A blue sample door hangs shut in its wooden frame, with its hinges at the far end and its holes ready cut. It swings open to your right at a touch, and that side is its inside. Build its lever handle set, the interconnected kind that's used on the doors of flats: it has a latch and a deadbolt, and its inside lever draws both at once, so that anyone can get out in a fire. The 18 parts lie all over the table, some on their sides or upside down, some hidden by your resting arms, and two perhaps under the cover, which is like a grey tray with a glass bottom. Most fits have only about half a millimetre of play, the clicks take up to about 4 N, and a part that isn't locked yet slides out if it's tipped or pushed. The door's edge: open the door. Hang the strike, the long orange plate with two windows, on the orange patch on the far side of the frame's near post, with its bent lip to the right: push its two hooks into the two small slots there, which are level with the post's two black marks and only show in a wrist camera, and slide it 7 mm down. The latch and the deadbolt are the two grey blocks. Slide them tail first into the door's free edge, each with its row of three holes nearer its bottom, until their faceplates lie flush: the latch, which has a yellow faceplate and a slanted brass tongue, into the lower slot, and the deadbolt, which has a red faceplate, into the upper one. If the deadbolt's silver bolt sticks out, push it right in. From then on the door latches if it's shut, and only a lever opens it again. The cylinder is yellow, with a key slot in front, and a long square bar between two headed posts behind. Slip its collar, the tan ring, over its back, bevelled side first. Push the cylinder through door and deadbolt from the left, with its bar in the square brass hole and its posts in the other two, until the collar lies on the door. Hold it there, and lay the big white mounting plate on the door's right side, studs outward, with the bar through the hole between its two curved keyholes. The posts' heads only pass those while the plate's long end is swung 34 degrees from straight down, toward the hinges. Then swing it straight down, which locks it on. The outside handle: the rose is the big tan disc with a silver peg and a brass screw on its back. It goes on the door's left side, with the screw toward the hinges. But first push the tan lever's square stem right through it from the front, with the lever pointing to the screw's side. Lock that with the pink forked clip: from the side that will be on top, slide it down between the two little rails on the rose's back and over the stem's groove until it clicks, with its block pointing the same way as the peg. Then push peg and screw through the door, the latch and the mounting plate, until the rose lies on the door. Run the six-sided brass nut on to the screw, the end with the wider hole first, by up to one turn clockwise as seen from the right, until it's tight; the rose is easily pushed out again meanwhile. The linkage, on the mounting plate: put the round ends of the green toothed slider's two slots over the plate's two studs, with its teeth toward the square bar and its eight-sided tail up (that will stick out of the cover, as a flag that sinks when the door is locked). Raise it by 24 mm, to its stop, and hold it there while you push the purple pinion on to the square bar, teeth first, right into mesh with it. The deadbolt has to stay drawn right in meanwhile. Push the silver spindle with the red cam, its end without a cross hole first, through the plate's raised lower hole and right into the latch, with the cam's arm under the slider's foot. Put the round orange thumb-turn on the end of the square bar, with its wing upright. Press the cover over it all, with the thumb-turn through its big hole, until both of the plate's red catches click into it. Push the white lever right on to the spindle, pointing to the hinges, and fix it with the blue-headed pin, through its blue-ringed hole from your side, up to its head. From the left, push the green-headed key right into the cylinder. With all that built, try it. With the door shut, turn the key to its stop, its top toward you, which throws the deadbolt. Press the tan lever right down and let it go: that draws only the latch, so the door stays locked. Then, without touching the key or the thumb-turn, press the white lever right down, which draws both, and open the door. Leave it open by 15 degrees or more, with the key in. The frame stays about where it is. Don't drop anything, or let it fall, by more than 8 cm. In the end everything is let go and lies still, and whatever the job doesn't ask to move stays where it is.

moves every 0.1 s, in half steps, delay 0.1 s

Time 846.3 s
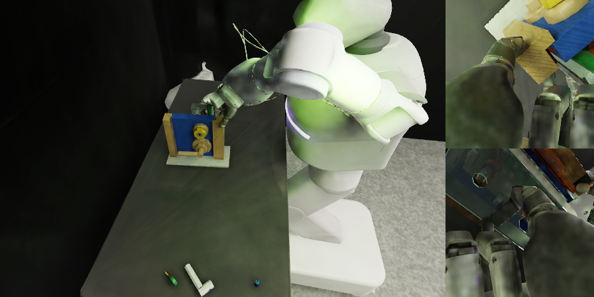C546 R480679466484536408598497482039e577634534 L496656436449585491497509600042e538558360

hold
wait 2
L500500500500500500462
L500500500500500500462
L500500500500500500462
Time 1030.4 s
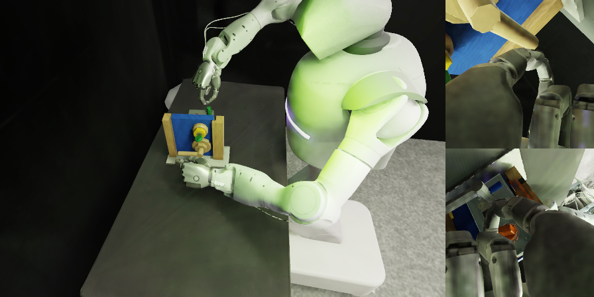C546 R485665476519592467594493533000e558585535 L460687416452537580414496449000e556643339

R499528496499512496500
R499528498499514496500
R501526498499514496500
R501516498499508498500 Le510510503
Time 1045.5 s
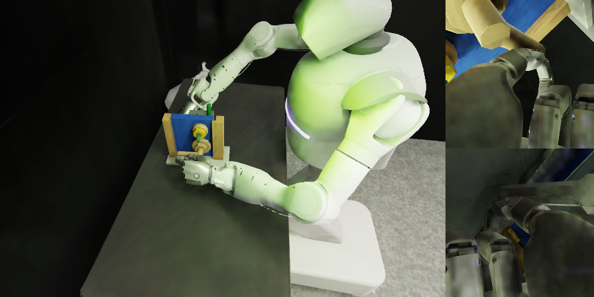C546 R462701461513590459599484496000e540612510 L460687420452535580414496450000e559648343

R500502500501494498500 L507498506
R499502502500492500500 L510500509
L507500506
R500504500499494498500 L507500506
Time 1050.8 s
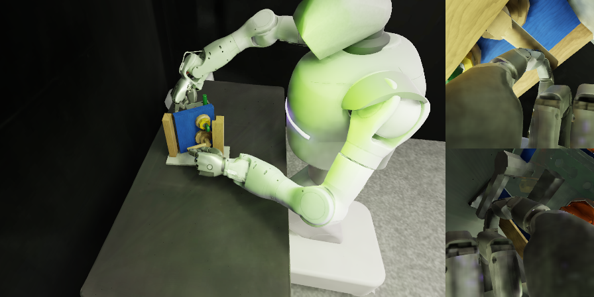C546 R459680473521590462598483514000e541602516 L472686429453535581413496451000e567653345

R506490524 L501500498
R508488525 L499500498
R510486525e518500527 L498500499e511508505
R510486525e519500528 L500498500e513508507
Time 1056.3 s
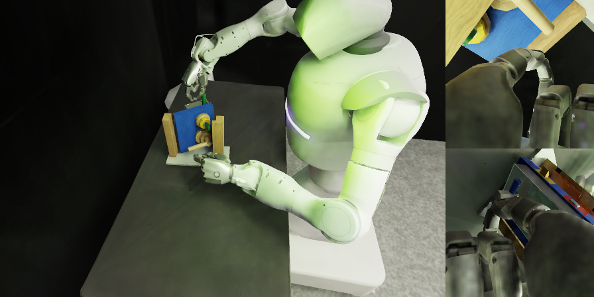C546 R470671492521590462598483513000e554598533 L478680416452535581413496450000e577651333

L502498492
L500498492
L500498492
L502498492
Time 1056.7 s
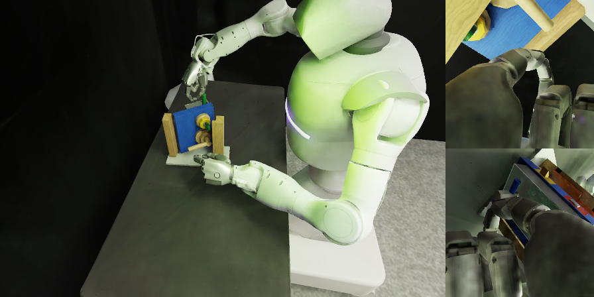C546 R470671492521590462598483513000e554598533 L478680414452535581413496450000e577650332

L502498492
L502498494
L502498494
L502498492
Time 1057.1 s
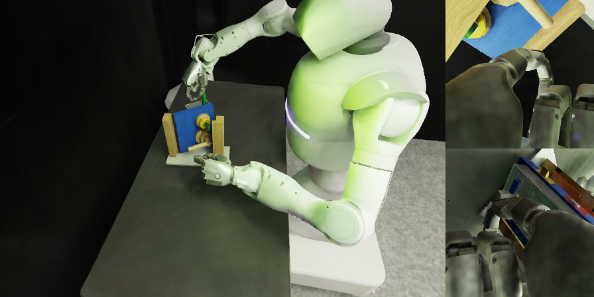C546 R470671492521590462598483513000e554598533 L479679413452535581413496450000e578650331

L502498492
L502498492
L500498492
L499500496
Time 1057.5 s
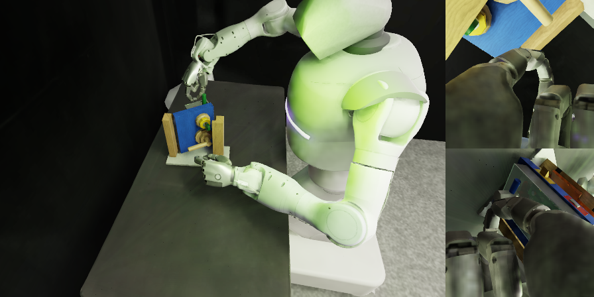C546 R470671492521590462598483513000e554598533 L479678412452535581413496450000e578649330

hold
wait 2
R498494501500500500540 L504498493500500500540
R497488503500500500540 L507496489500500500540
R497486505500500500540 L507496487500500500540
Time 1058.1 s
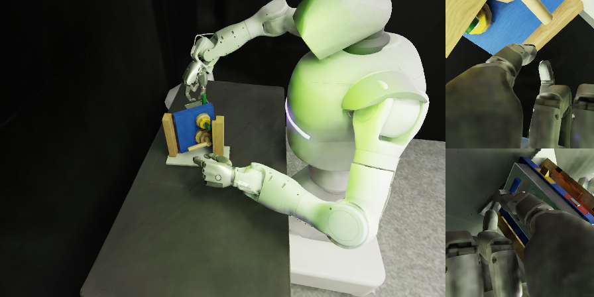C546 R469671492521590462598483513024e554598533 L479678411452535581413496450024e579648329

R498488506500500500524 L505496489500500500524
R499490504500500500515 L505496489500500500515
R499492504501500498505 L504496491500500500505
R499492504 L504496491
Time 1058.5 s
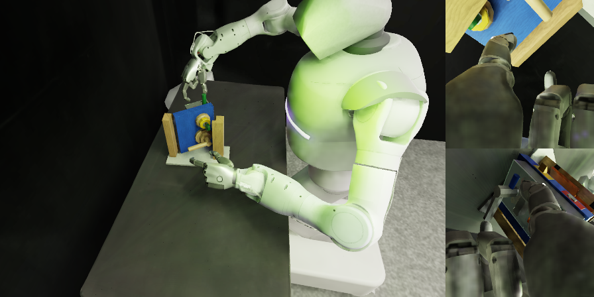C546 R469668493520590462598483513057e554597533 L481677409453535581413496451057e580647327

R499492502 L504496491
R499492502 L504498493
R499494502 L502498494
R499496502 L502498494
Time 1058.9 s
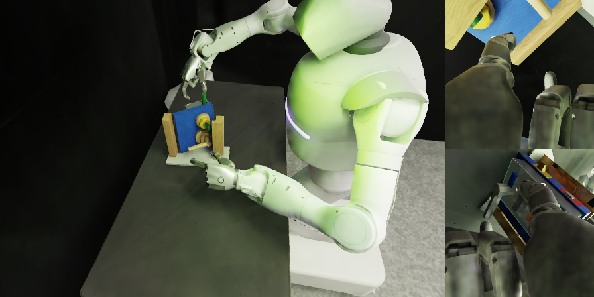C546 R469666494521590462598483513058e554596533 L482677407453535581413496451058e581646325

R499496502 L503496495
R499494504 L504496493
R499494504e503510503 L502498492
R499494502e503510503 L502498492
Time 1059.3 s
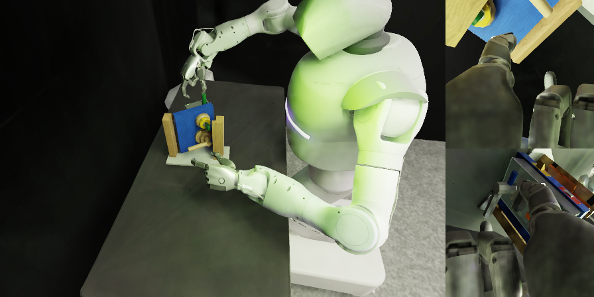C546 R468665494521590462598483513058e554596533 L482676406453535581413496451058e582645324

R501496502 L504498493
R499494504 L504498493
R499494504 L503496495
R499494502 L502496494
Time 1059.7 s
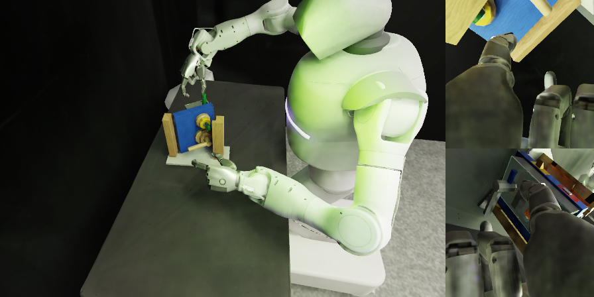C546 R468664495521590462598483513058e555597534 L483676405453535581413496451058e582644323

L501500496
hold
hold
hold
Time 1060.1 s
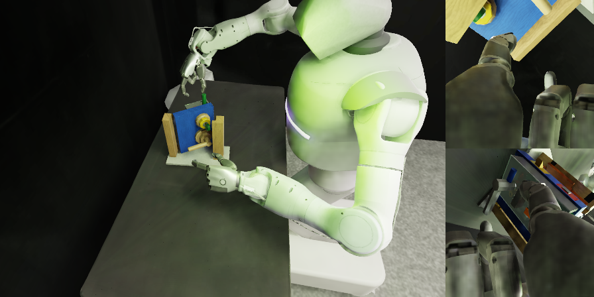C546 R468663495521590462598483513058e555597534 L483675404453535581413496451058e582644323

hold
hold
hold
hold
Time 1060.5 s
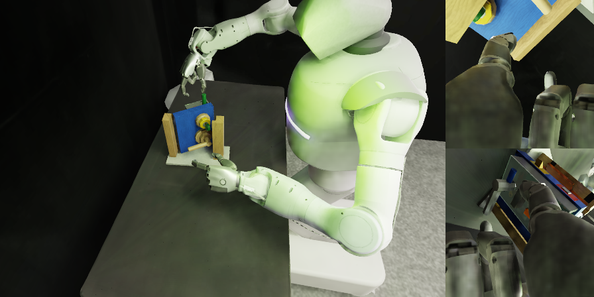C546 R468663495521590462598482513058e555597534 L483675404452535581413496451058e582644323

hold
hold
hold
hold
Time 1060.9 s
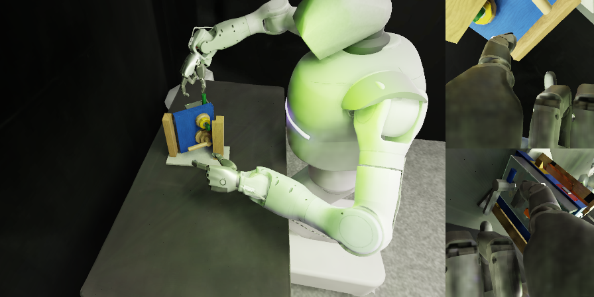C546 R468663495521590462598482513058e555597534 L483675404452535581413496451058e582644323

hold
hold
hold
hold
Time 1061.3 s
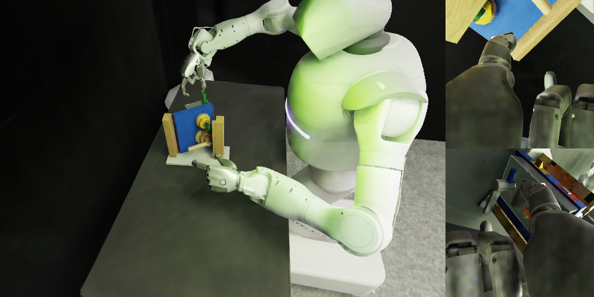C546 R468663495521590462598482513058e555597534 L483675404452535581413496451058e582644323

done
